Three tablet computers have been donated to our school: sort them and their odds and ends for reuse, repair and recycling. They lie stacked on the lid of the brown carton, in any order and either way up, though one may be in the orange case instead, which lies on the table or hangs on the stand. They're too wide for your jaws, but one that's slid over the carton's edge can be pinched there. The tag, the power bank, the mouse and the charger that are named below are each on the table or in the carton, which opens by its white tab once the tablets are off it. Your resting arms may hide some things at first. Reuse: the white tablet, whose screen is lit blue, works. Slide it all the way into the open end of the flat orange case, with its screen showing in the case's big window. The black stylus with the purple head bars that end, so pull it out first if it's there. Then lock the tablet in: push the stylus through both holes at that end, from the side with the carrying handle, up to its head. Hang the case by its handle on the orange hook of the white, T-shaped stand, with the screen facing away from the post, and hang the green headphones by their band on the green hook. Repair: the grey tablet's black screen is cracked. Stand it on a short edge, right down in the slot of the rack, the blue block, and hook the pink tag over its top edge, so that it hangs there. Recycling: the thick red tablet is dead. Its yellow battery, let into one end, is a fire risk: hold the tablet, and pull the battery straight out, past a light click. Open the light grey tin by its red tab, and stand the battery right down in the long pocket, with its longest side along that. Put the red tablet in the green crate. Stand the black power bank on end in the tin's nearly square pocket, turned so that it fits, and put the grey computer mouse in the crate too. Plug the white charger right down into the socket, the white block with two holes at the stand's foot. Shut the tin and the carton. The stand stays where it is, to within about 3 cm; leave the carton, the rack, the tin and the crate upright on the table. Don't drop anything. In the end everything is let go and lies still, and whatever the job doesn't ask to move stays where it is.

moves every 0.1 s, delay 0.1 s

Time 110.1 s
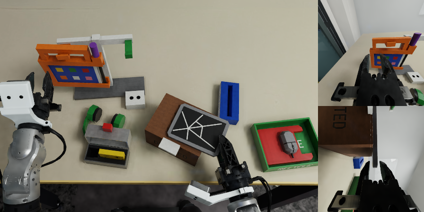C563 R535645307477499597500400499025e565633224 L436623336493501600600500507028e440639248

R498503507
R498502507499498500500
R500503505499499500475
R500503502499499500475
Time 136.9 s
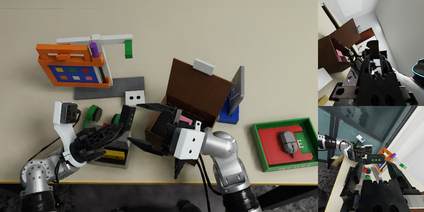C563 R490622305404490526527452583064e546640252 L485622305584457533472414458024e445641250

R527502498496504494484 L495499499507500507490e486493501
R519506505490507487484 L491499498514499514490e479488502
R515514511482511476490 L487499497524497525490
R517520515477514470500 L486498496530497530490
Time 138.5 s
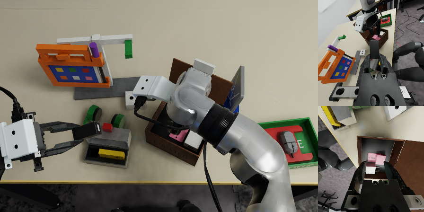C563 R512648316493600501541502591049e537601281 L463620299582544537521538410024e421619241

R515499509499507493500 L489511506531513537490e494483498
R511496508501505496500 L492516505528516538490
R507495507503503498500e500490500 L494518506526518537490
R506495507503503499500e500489500 L493518506525518538490
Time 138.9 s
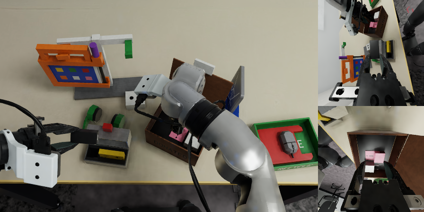C563 R515649317500600499544501590049e531599281 L462625299566563540480566428024e420615241

R504496504502503501500 L493519506525518538490
R504497504502503500500 L493519506525518539490e498489503
R504496505502502499500 L493518507525518538490e498490503
R502496503 L493517507525519539490
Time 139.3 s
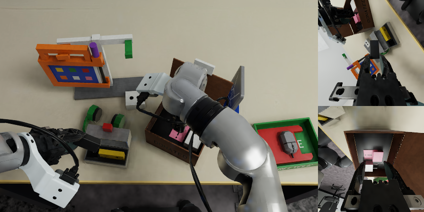C563 R515648317499600499546501589049e531597281 L461631300545577546435563457024e420613243

R501497502 L494517507525519537490
L493516508525519538490
L494515508526519538490
L494515509526519538490
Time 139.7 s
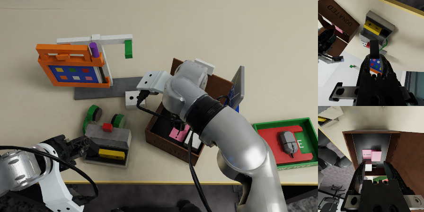C563 R515647318500600500546500589049e531597281 L461639301522577559405530496024e420613244

L494512508523516533490
L494509508519513528490
L494511507512506517490
L494514506507502508490
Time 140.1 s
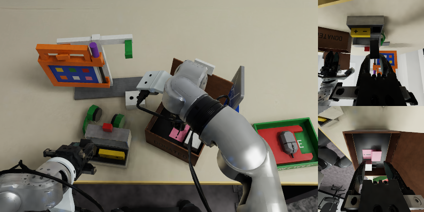C563 R515647318500600500546500589049e531596281 L461643301512571570401502515024e421616245

Re500494500 L494516505504499503490
Re500494500 L494515506503498502490
L494508506503498501490
R501502500 L494503506502498501490
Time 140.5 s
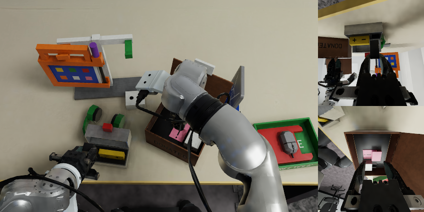C563 R515647318500600500546500589049e531595281 L461649301512570570401501516024e422619243

L493499506502497501490
L493498506502497502490
L494498505502497501490
L494498505502498501490
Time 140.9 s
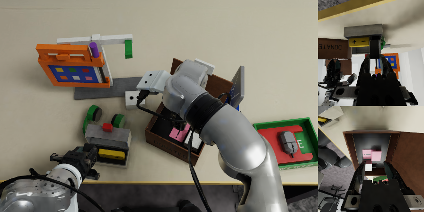C563 R516647318500600500546500589049e531596281 L461649301511570570401500515024e422620243

L495498504502498501490
L497498503
L498499502
hold
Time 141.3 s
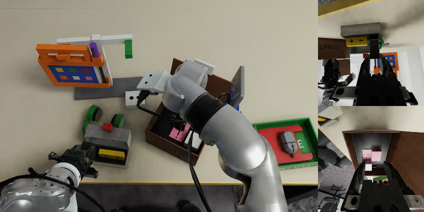C563 R516648318500600500546500589049e531596281 L460649302509569571401499514024e422620243

hold
hold
hold
L501503501499500499490
L501506502497501499490
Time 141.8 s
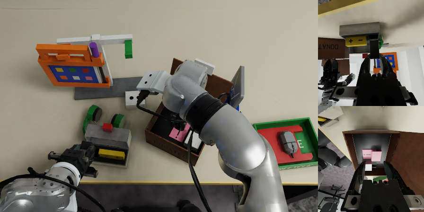C563 R515647318500600500546500589049e531595281 L460649303509569571401499513024e422620243

L500506502
L501508501496501501490
L502509501496501500490
L502508500496501500490
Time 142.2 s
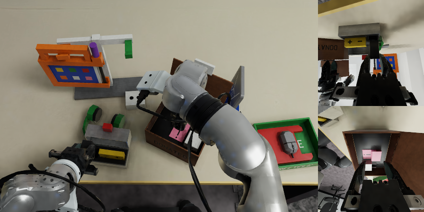C563 R515647318500600500546500589049e531595281 L460651304510572569401500514024e423621244

L500506499497501500490
L501503499
L502502499
L501501499
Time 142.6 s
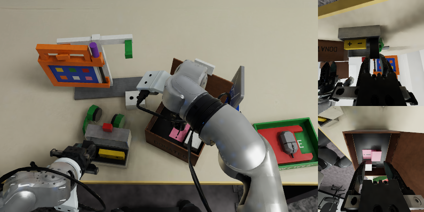C563 R515647318500600500546500589049e531595281 L460651304510573568401501514024e423621245

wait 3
L500501499
L500502500
L500503500
L500504500
L500505500
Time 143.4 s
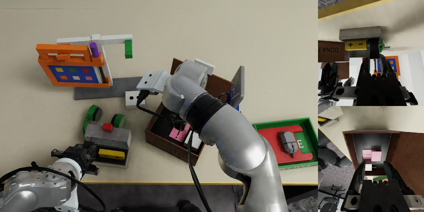C563 R515647318500600500546500589049e531595281 L460652304510573568401500515024e423621245

L501505500
L500506500
L500509499
L500500500
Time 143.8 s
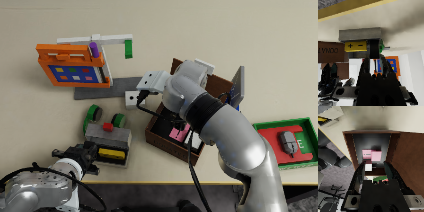C563 R515647318500600500546500589049e531595281 L460653304511572569401501515024e423621245

L500500500500500500490
L500498500
hold
hold
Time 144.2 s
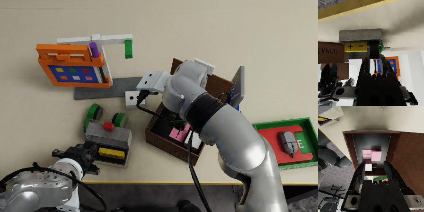C563 R515647318500600500546500589049e531595281 L460653304511572568401501515024e423622244

hold
L500499501500502500490
L500499501499504501490
L499499502499504501490
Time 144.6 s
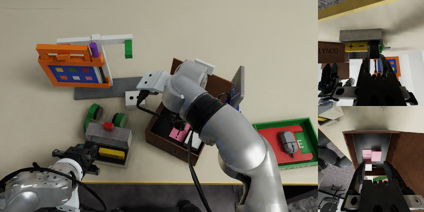C563 R515647318500600500546500589049e531595281 L460653304512573568401501517024e423621245

L499499502
L499499502
L498499503
L499500502
